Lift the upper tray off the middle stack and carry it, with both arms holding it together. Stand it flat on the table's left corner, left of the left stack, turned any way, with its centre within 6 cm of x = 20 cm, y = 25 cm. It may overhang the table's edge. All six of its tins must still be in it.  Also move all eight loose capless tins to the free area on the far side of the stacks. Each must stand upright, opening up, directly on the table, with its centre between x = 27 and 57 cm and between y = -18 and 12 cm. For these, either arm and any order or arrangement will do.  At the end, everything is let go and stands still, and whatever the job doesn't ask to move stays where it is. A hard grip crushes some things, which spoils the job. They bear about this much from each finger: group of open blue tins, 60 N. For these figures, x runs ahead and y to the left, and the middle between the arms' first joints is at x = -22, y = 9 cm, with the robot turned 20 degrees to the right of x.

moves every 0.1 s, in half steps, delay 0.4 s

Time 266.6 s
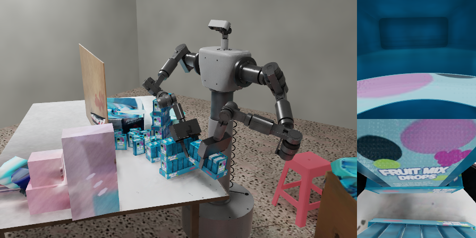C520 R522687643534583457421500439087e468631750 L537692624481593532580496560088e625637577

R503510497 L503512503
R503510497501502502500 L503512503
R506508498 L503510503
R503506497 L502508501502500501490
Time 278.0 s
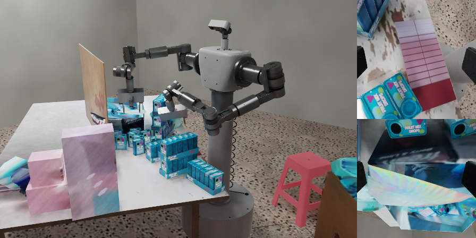C520 R423666762494590543401501486094e418593804 L496679735516577562598481498094e539627632

L408522479492486517500e485464525
L430512481494490514500e489474520
L459504487497494509500e495486510
L486500494e499494502
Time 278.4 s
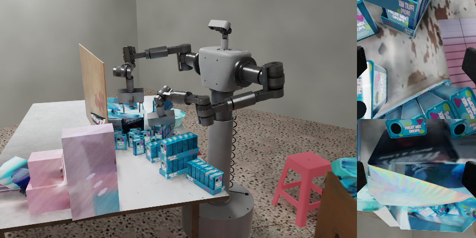C520 R423666762494590543401501486094e418593804 L472690737501581559599490511094e532614641

hold
hold
hold
hold
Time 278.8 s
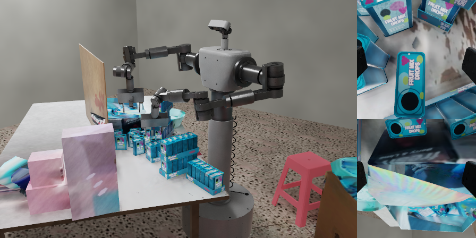C520 R423666762494590543401501486094e418593804 L460693734490582556598500518094e530609645

L500500500500500500460
L500500500500500500460
L500500500500500500480
L500500500500500500495
hold
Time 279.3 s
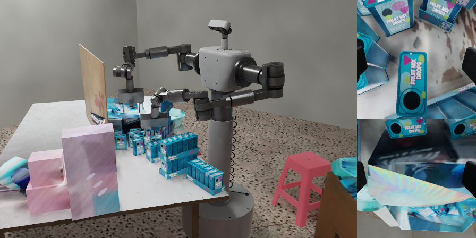C520 R423666762494590543401501486094e418593804 L460693733490582556598500518084e530609645

hold
hold
L496526501e501518516
L495574506500504500500e505548544
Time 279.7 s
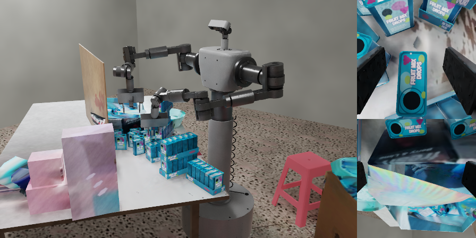C520 R423666762494590543401501486094e418593804 L460693733490582556598500518055e530610645

L500582508e506552550
L505540509e504526526
L504508505
hold
hold
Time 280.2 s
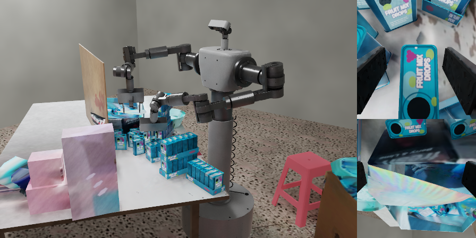C520 R423666762494590543401501486094e418593804 L458702734490582556599501516055e530614649

hold
L500498500500502500493
L500498500500502500493
L500498500500500500486
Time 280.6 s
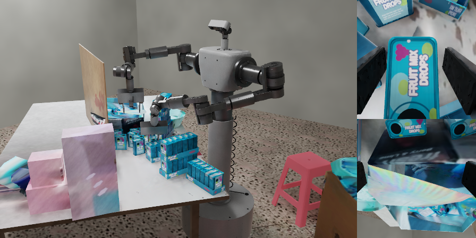C520 R423666762494590543401501486094e418593804 L459705734491583556599500516055e531617652

L500498500500500500486
L500500500500500500486
L500500500500500500486
L500500500500502500486
L500500500500502500493
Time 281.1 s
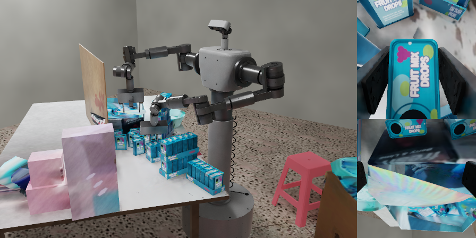C520 R423666762494590543401501486094e418593804 L459705734491582556599500516038e531617652

L500500500500500500493
L500498500500500500493
hold
hold
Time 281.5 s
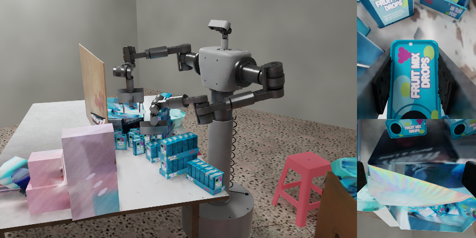C520 R423666762494590543401501486094e418593804 L459705734491582556599500515031e531617652

hold
L486454487507496502490e498476471
L461346466521488506490e495418412
L454262451528486509490e502372379
L471296458521490508490e510388405
L488408481508496506490e507450458
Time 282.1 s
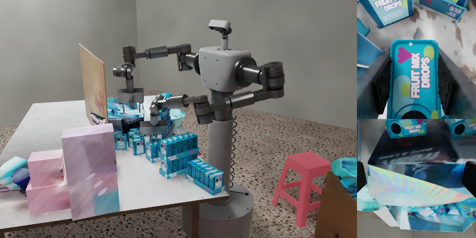C520 R423666762494590543401501486094e418593804 L459703735491582557599500515031e531614650

L498484494
hold
hold
hold
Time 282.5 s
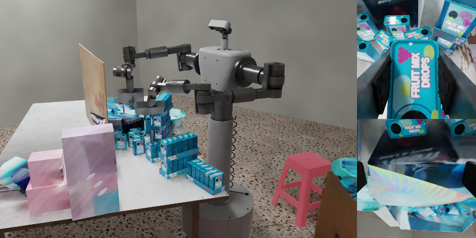C520 R423666762494590543401501486094e418593804 L451664727482571568597502524031e531596632

L488504472500494500490e505508488
L452518393500480500490e519530453
L424544293500462500490e543556414
L428578200497448497490e569576386
L466554308497468497490e547548432
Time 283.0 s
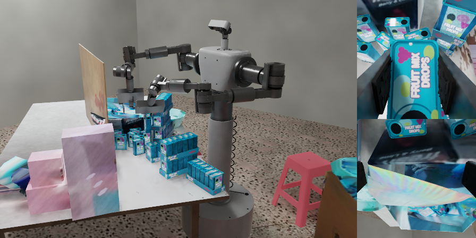C520 R423666762494590543401501486094e418593804 L452664726481571568597502524031e533596629

L495574285494464493490e559550431
L523618174490448488490e593572404
L529586273491464490490e567548437
L555578311493470490490e564540448
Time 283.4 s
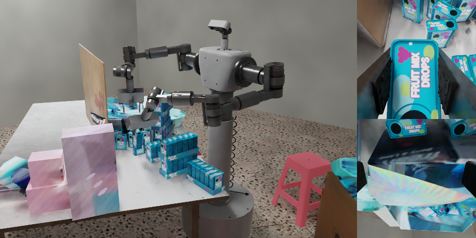C520 R423666762494590543401501486094e418593804 L438674682465572559587502549031e542607613

L577594275492464488490e577546444
L573576318492472488490e562534457
L532528438496490495490e523512485
L504504493
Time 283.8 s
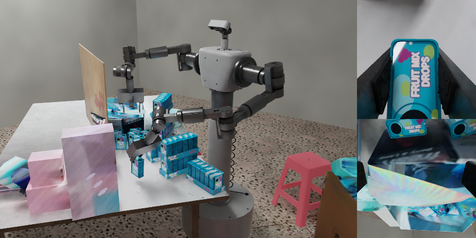C520 R423666762494590543401501486094e418593804 L442692632455578544570501571031e556618599

hold
hold
hold
L500498500500500500540
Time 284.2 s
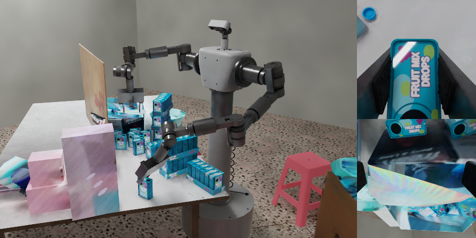C520 R423666762494590543401501486094e418593804 L453704603454582533558500582031e566623592

L500498500500500500540
L500500500500500500540
L500500500500500500524
L500500500500500500509
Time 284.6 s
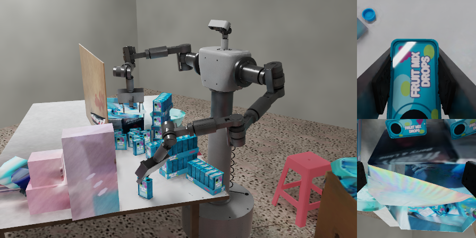C520 R423666762494590543401501486094e418593804 L453704604454582533558500582040e566623592

hold
hold
hold
L476494545502502499500e478496517
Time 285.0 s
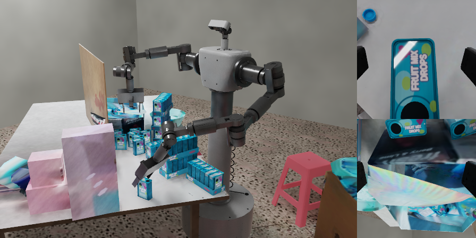C520 R423666762494590543401501486094e418593804 L453704604454582533558500582093e565623592

L427478649504508501500e430488560
L400462728506512500500e402478593
L427466692504512501500e420478582
L472484583501506502500e468490534
L495498510
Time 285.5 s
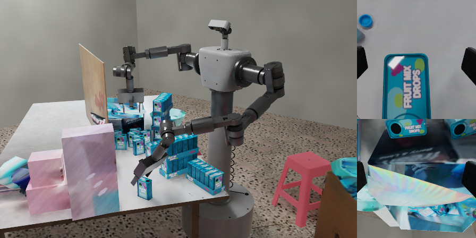C520 R423666762494590543401501486094e418593804 L449703612454582534558499581093e562622595

hold
hold
hold
L491498547501506502500e485498519
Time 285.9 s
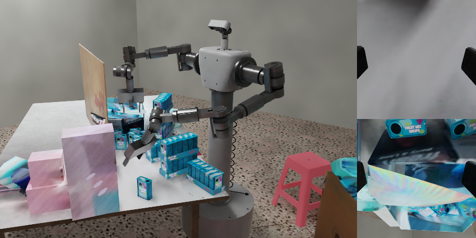C520 R423666762494590543401501486094e418593804 L436697643456581539564497577093e549619608

L474490666501518504500e455492565
L473480791504530505500e428484617
L498474853505538509500e426480645
L509484706502522506500e460488585
L524488666503518503500e473488572
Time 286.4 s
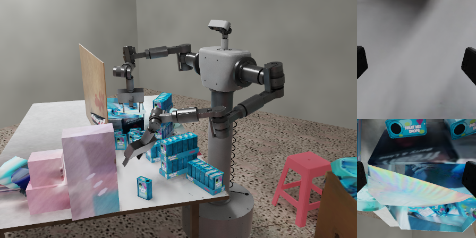C520 R423666762494590543401501486094e418593804 L435697650456581540566498575093e546619612

L527492655503516503500e475488572
L520494590501510502500e487494541
L503500512
hold
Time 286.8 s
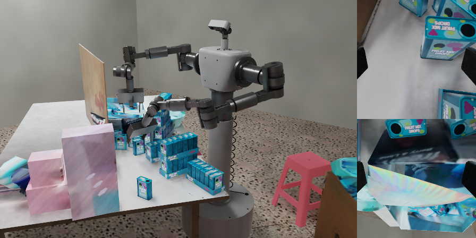C520 R423666762494590543401501486094e418593804 L434693707462578550580499561093e535616634

hold
hold
L496526499e503520518
L493574498500504500500e507554544
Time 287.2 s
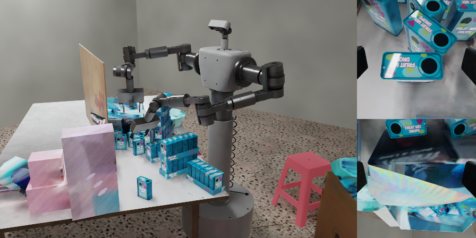C520 R423666762494590543401501486094e418593804 L437692723464577553583500556093e532615642

L500582500e510556549
L506540507e505528524
L501508504
hold
hold
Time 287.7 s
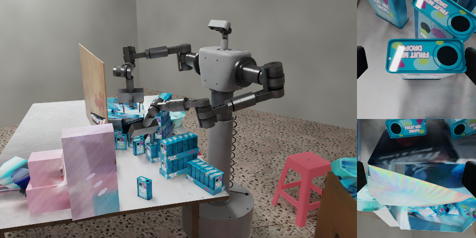C520 R423666762494590543401501486094e418593804 L436702721464577553584501555093e533620645

hold
L500500500500500500493
L500500500500500500493
L500498500500500500486
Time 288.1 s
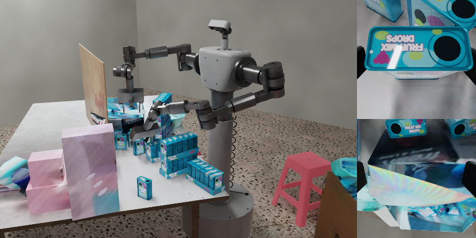C520 R423666762494590543401501486094e418593804 L436705721465577553584500555093e534623648

L500498500500500500486
L500500500500500500486
L500500500500500500486
L500498500500500500486
L500500500500500500493
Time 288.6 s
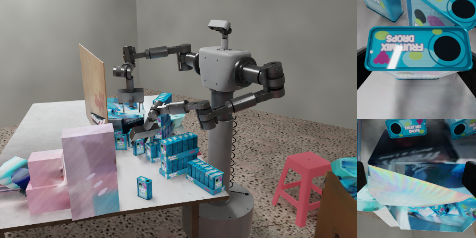C520 R423666762494590543401501486094e418593804 L436705721465577553584500555077e534623648

L500500500500500500493
L500500500500500500493
L475470428500494500490e500484465
L433388280502484506490e508446387
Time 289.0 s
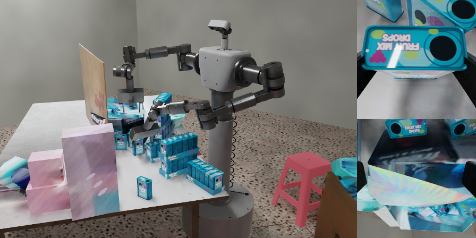C520 R423666762494590543401501486094e418593804 L436705722465577553584500555070e534623648

L446408324502488506490e508456408
L454376301503486510490e519442403
L468354305505490511490e525438395
L477418380502490508490e517464443
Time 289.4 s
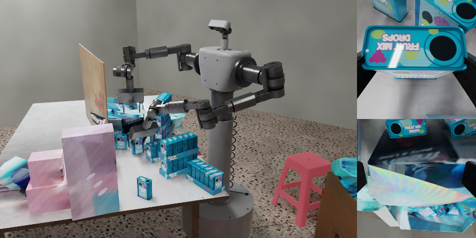C520 R423666762494590543401501486094e418593804 L433698710464577553583500556070e534620643

L500488485
hold
hold
hold
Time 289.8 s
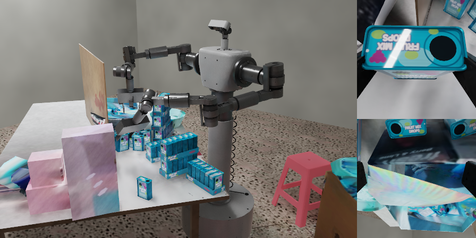C520 R423666762494590543401501486094e418593804 L423672668453572550576505565070e538609621

hold
L511510486498502499490e505502490
L543536448497508497490e527514457
L584566404497514497490e557530417
L625590371494516495490e586538389
L657600366496518493490e607542383
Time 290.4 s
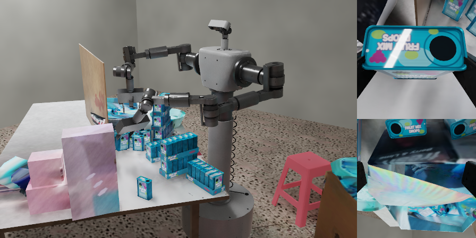C520 R423666762494590543401501486094e418593804 L423672668453572551577504564070e540609618

L673596374500518492490e618538392
L670582398500518492490e617530409
L643560427500514494490e597522434
L589536457503508497490e563512460
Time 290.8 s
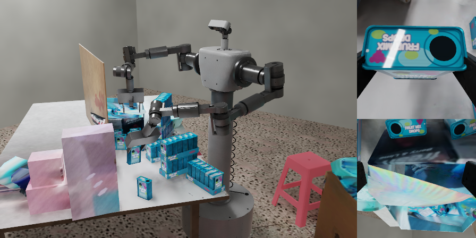C520 R423666762494590543401501486094e418593804 L444687648461575553584505554070e552614602

L533514484e525504486
L505502496
hold
hold
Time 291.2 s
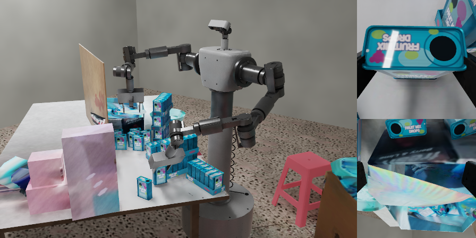C520 R423666762494590543401501486094e418593804 L477703628473577557590500543070e573620585

hold
L500498500500500500525
L500498500500498500525
L500500500500500500509
hold
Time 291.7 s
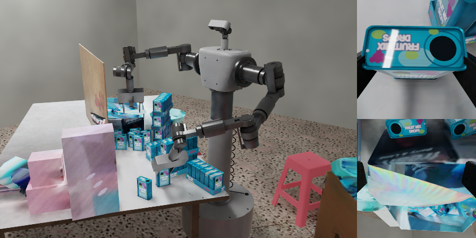C520 R423666762494590543401501486094e418593804 L480704627473577558591500542070e576621584

hold
hold
hold
L503454476e510472485
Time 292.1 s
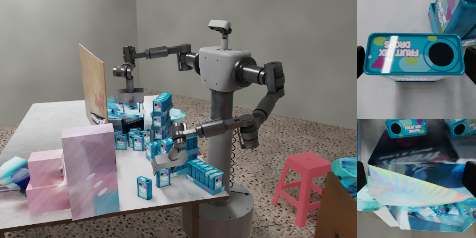C520 R423666762494590543401501485094e418593804 L479704628473576559591500542094e576621584

L516350427e531416456
L533278399e550380442
L531314420e546402457
L515420466e522458483
L505488494
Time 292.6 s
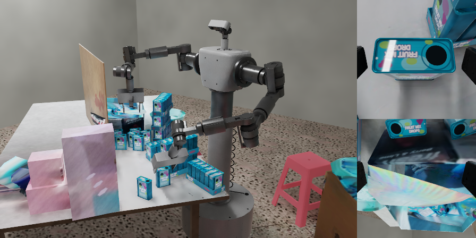C520 R423666762494590543401501485094e418593804 L481695625474576559591499541094e577616582

hold
hold
hold
R502522499498502501500e501512502
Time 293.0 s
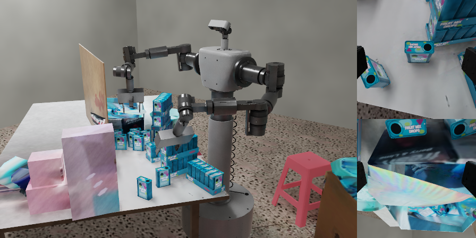C520 R423666762494590543401501485094e418594804 L485666611472576558591500542094e584600574

R506562500497504503500e502536506
R509568502e502540506
R504532501e501520502
R502506499
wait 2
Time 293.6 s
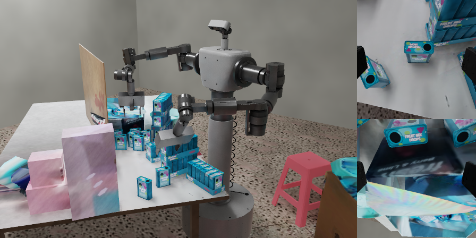C520 R424674762494591542401499487094e418597805 L485666611472576558591500542094e584600574

hold
R503536510e500520508
R515600529501498498500e504554520
R521610536503496497500e506560519
R512554519e505530509
R503510503
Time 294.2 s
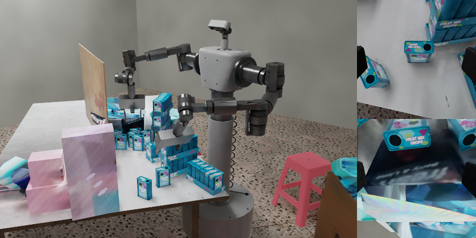C520 R424678762494591542401499487094e419600805 L485666611472576558591500542094e584600574

hold
hold
hold
R499520496e503510495
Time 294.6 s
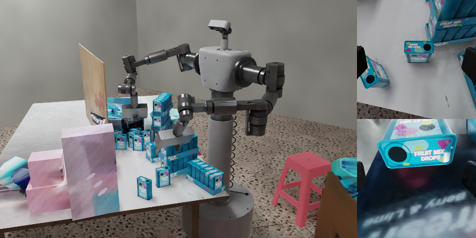C520 R427693767494590543401501485094e419609808 L485666611472576558591500542094e584600574

R497556488e511530486
R499560488e512534484
R503530495e506518492
R502506499
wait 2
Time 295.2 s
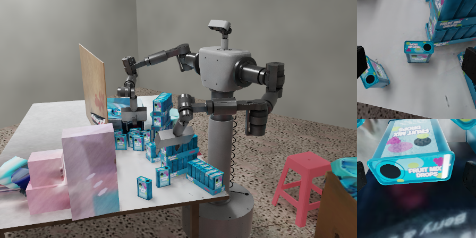C520 R426700765494590543401500486094e420611807 L485666611472576558591500542094e584600574

hold
R500500500500502500493
R498500501500502500493
R500498500500500500486
R500498500500500500486
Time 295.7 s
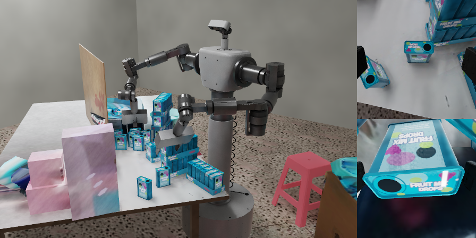C520 R427703766494590543401500486094e421613806 L485666611472576558591500542094e584600574

R500500500500500500486
R500500500500500500486
R500498500500500500486
R500500500500500500493
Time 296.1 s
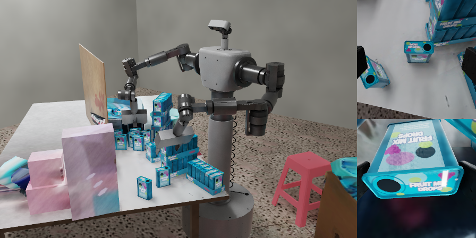C520 R427703766494590543401500486079e421613806 L485666611472576558591500542094e584600574

R500482494501504502493e498492494
R501432483501514510493e497472482
R502376472499524519490e496448472
R506344469499530523490e496430466
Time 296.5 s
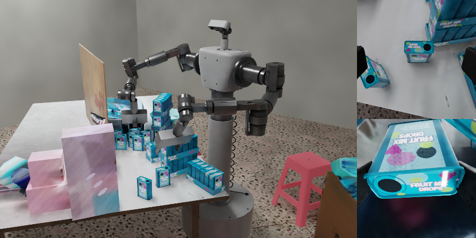C520 R427703766494590543401500486072e421613806 L485666611472576558591500542094e584600574

R507338475499530525490e499426463
R508362485500522523490e503436468
R507412494500512515490e503460480
R501466498499504504490e500484494
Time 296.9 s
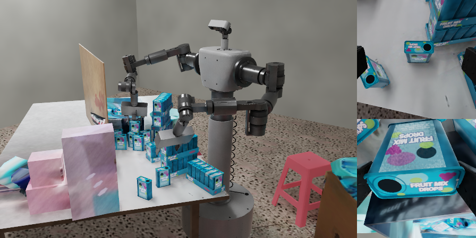C520 R427684762491589544400490501072e420606802 L485666611472576558591500542094e584600574

R500494500
hold
hold
hold
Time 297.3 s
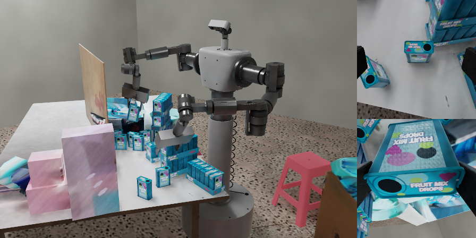C520 R429659758486588545404477515072e420595796 L485666611472576558591500542094e584600574

R501502498500502500490e501500498
R503506491496506501490e503502495
R504512480494512502490e502504493
R507516469490516503490e506506486
R513522459488520503490e508510483
R514526450487526504490e508510479
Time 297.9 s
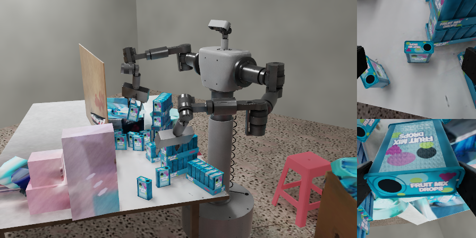C520 R429659758486588545404477516072e421594796 L485666611472576558591500542094e584600574

R516530441485532505490e510512476
R518532432483536505490e511514474
R520534425482538503490e512514471
R522536420482542503490e514516471
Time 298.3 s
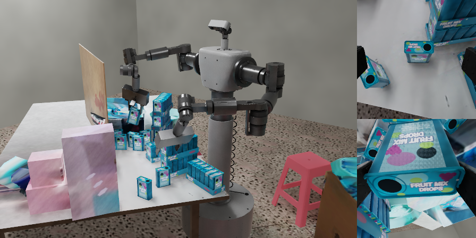C520 R431663751490591540408476532072e422596793 L485666611472576558591500542094e584600574

R525538415480548502490e516518470
R526538411479550500490e518518470
R523536410481552499490e519518465
R526536405483554499490e523520464
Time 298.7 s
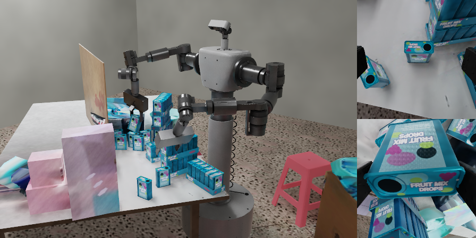C520 R435671735497595530423479560072e424599788 L485666611472576558591500542094e584600574

R524536405482558497490e525520464
R526534403482558495490e523520466
R524534403486560494490e527520463
R522532406487560491490e529520462
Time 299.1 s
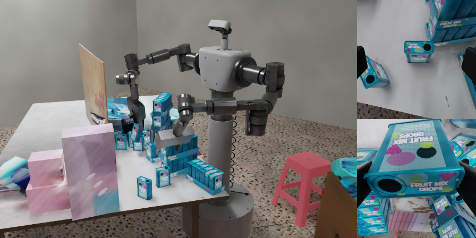C520 R439679715505599514455490588072e428603781 L485666611472576558591500542094e584600574

R521530408487560491490e526518467
R520528413486558489490e526518469
R519526415488558489490e527518471
R514526421490556488490e529516471
